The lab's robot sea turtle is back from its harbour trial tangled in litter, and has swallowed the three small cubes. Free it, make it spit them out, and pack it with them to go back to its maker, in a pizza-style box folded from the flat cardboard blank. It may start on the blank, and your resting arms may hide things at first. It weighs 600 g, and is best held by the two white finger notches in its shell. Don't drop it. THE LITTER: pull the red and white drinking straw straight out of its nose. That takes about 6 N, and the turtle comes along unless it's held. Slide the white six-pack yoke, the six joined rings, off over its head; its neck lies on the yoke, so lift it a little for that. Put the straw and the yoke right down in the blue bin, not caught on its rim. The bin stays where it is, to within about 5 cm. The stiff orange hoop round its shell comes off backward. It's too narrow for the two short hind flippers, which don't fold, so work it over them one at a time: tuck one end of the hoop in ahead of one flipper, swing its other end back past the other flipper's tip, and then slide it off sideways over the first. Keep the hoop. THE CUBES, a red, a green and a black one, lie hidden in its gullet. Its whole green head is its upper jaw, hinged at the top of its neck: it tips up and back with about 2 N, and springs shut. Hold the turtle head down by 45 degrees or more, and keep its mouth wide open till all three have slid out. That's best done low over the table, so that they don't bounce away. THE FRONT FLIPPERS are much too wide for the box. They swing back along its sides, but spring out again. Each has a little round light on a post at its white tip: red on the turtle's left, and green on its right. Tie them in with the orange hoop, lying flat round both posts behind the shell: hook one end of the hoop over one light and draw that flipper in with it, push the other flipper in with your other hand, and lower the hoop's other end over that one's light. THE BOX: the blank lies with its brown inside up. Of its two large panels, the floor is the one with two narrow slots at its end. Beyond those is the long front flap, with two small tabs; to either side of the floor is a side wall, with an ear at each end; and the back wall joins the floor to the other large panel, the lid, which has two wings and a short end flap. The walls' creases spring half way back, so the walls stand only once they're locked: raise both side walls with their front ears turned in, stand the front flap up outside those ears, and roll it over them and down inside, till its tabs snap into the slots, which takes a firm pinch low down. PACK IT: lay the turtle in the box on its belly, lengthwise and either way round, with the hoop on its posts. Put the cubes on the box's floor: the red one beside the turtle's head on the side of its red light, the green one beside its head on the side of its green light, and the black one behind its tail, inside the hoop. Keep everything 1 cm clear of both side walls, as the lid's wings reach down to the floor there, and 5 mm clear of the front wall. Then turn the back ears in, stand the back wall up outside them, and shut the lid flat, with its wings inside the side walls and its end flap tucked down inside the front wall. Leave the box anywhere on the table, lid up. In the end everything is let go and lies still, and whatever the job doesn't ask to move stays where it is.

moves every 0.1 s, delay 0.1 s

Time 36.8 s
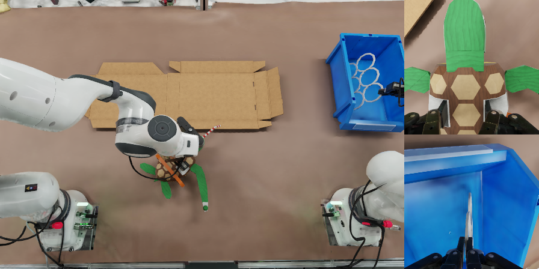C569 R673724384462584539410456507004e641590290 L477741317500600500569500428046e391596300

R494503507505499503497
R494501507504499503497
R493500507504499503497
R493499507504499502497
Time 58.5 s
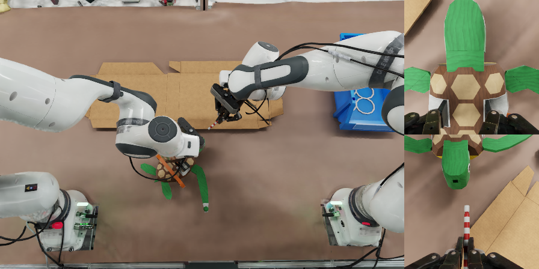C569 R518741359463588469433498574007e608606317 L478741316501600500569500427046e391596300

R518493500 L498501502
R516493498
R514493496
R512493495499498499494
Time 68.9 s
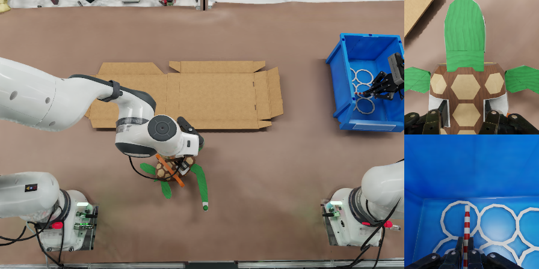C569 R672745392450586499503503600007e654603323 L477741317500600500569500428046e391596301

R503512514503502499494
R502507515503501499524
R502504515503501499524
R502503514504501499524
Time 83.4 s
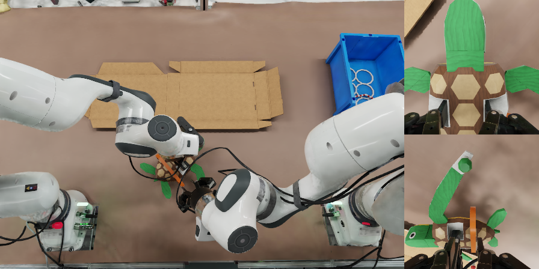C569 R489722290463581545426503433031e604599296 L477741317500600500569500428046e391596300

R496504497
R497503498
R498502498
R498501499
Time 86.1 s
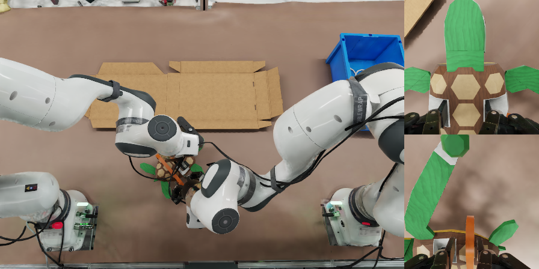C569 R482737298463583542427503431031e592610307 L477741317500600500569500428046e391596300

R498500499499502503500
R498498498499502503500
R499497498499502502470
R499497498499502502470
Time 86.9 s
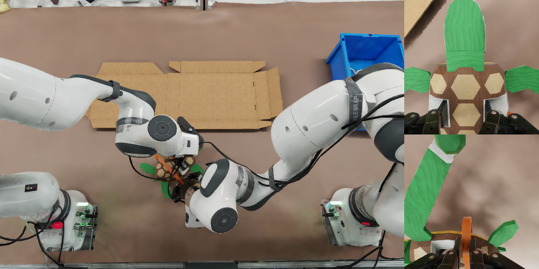C569 R481738298463583542427502432012e591611308 L477741317500600500569500428046e391596300

R500498498499501502489
R500498499
R500498499
R500498499
R500498499
R500498493500502501490
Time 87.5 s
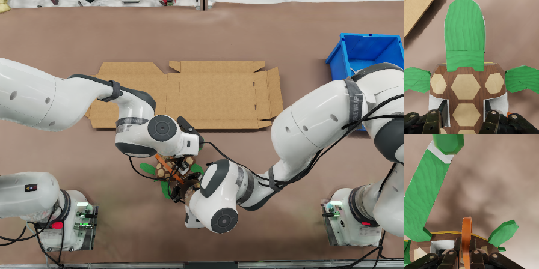C569 R481738298463583542427501432012e591611308 L477741317500600500569500428046e391596300

R499498486500503501490
R498498481501503500490
R498498478501504500490
R498498478501504499490
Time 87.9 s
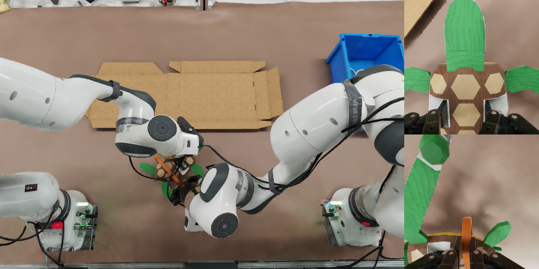C569 R481738295462582543426501433012e590612306 L477741317500600500569500428046e391596300

R499500478500505498490
R497501480500508498490
R495501479499510498490
R493502480499513497490
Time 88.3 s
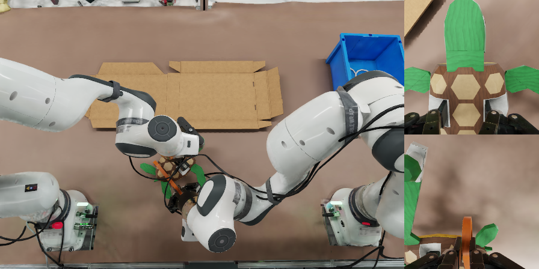C569 R478737289463580547423501437012e587613304 L477741317500600500569500428046e391596300

R492503480498515497490
R491503481498516497490
R490504481498516498490
R488504483497517498490
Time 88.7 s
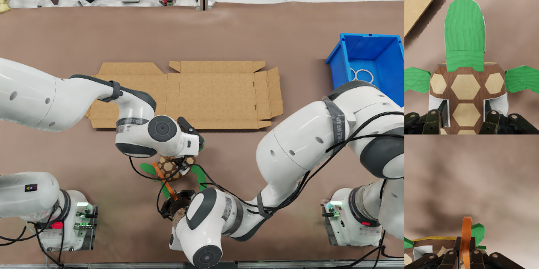C569 R475737285468580551416501446012e582617301 L477741317501600500569500427046e391596300

R487504483497518498490
R486504483497518497490
R485504484497518497490
R485504486497518497490
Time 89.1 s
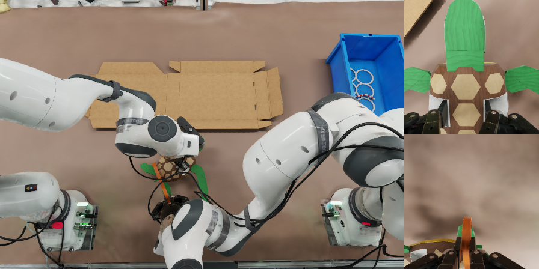C569 R470737283476580556408500461012e576623298 L477741317500600500569500428046e391596300

R484504488497517497490
R484504490497517497490
R484504492497516497490
R483504494497515497490
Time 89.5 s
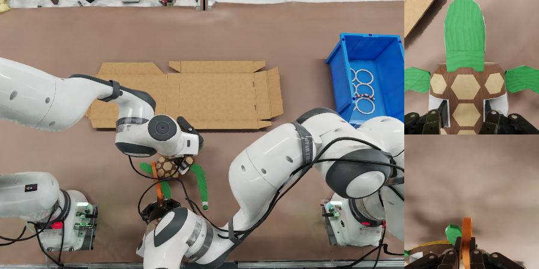C569 R465737282485579559403500476012e570630293 L477741317500600500569500428046e391596301

R483504495497514497490 L502499498
R484504498497511497490 L502499498
R485505500496507497490 L502499498
R486505502496505497490 L502499498
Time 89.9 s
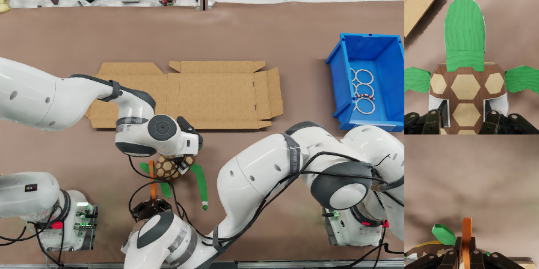C569 R459737282491579561401499487012e565638289 L477741317500600500569500428046e391596301

R486504503496503496490 L502499498
R486502504497501495490 L502499498
R486502503497499495490 L502499498
R485502501497498495490 L502499499
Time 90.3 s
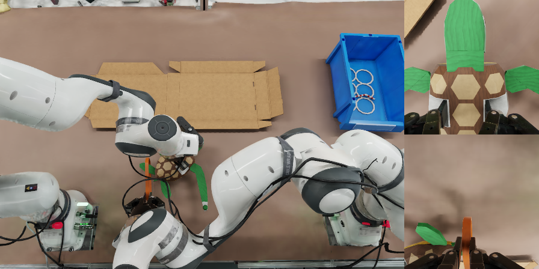C569 R453738285492579560400497491012e563643287 L477741317500600500569500428046e391596301

R485502501497497495490
R484502498497495495490
R484502495498494495490
R483502490498492495490
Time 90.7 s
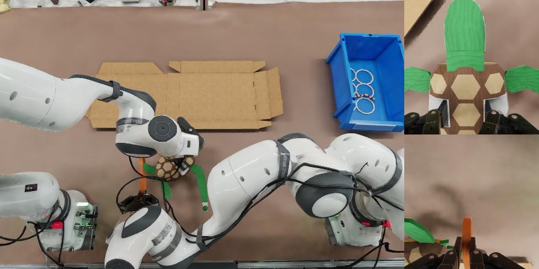C569 R448738287492580560401498489012e561647286 L477741317500600500569500428046e391596300

R482502487498490496490
R482502484498489497490
R482502483499489497490
R484501483499489498490
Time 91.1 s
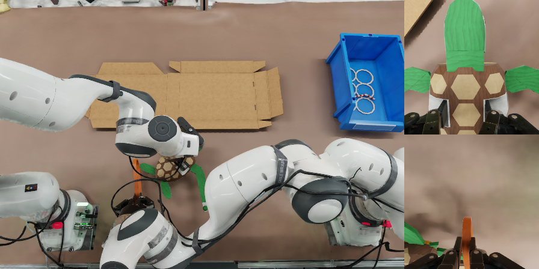C569 R444738283489581558402500481012e560650283 L477741317500600500569500428046e391596300

R486501484499490498490
R488501485499491498490
R491500490499493498490
R491500491499494498490
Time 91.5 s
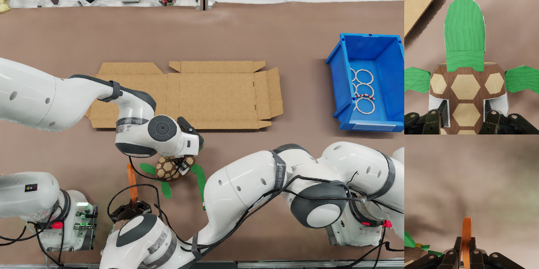C569 R442738279487581557403501476012e560652281 L477741317500600500569500428046e391596300

R491500491499494498490
R491501489499493498490
R490501488499493498490
R492501490499494498490
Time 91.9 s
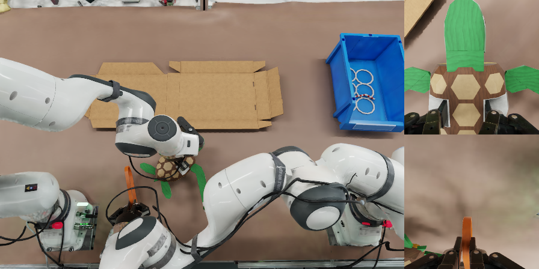C569 R440738277485581557404501474012e559653280 L477741317500600500569500428046e391596300

R493500493499495499490
R494500495499496499490
R495500497499496499490
R495500497499496498490
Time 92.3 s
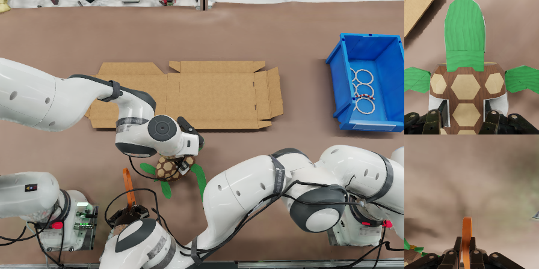C569 R439738276484581557404501472012e559653279 L477741317500600500569500428046e391596300

R496500497499496498490
R496500497499496498490
R496500497499496498490
R496500497499496498490
R496500497499496498490
R496500496499496498490
R496501496499496498490
R497501496499497499490
R497501497
R497500497
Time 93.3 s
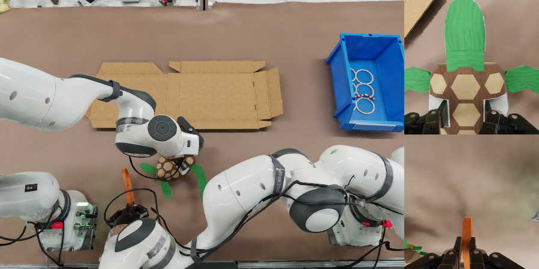C569 R439738276484581556404501471012e559654279 L477741317500600500569500428046e391596300

R498500497
R498500497
R498500497
R498500497
R498500497
R498500498
R499500498
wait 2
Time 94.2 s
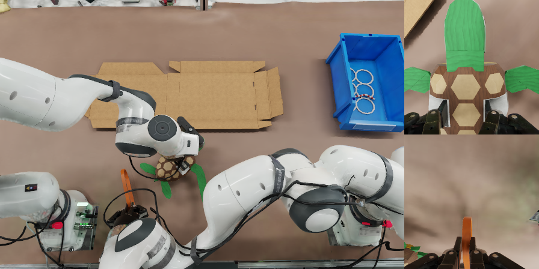C569 R439738276483581556405502469012e559654279 L477741317500600500569500428046e391596300

hold
R500492494502496498490
R500484489505492497490
R507484488509487495490
R516486491512483494490
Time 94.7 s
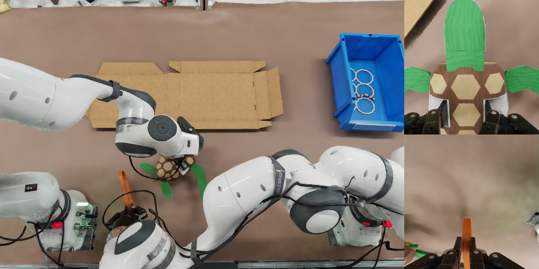C569 R438737274482581556407504464012e559653278 L477741317500600500569500428046e391596300

R526490496514481493490 L502501500500494500490
R534493501515480493490 L505502500499489500490
R537495505516479492490 L507503500499483500490
R539496509516478492490 L509504499499481501490
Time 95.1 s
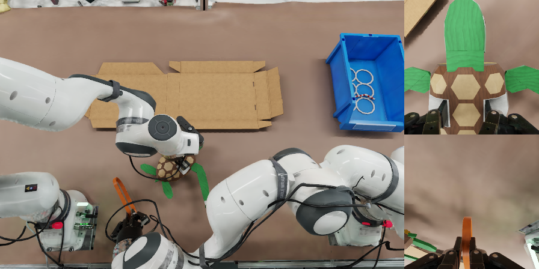C569 R442736269474574562417516447012e561647278 L478741317501600500574499433046e392596300

R540496510516478492490 L509505497499480501490
R540496510516478493490 L509506496499479501490
R541496510516478493490 L509507496498479501490
R541496510516478493490 L508508496498479502490
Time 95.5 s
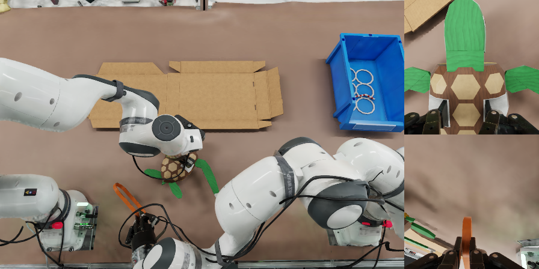C569 R448737268466568565430529434012e564640281 L480741318502600501584499447046e393596300

R541496510515478492490 L508509496497479502490
R541495511515478492490 L508510495496479502490
R541495511515478492490 L508511494496479502490
R541495512515478493490 L508512494496479502490
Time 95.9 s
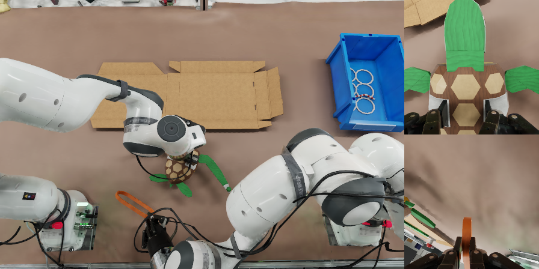C569 R457738266455561565451545425012e568631283 L483741318502600502594499467046e395597301

R541495512515479493490 L508513494496479502490
R542496512515479493490 L507513494496479502490
R541495512516479493490 L504512494496484502490
R541495512516479493490 L501512495496490502490
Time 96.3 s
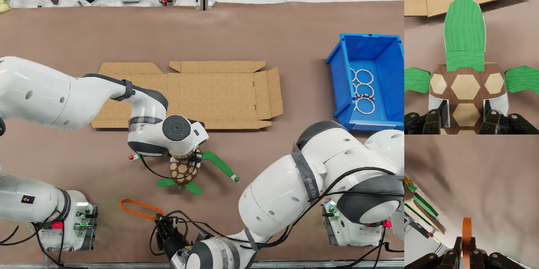C569 R464739265445555563470556423012e572625283 L486741318502600502599498483046e397598302

R541495512515479492490 L498517495497495503490
R541495513515479492490 L497522495497496503490
R541495514515480492490 L497526495497497503490
R541495514515480493490 L498528495498498503490
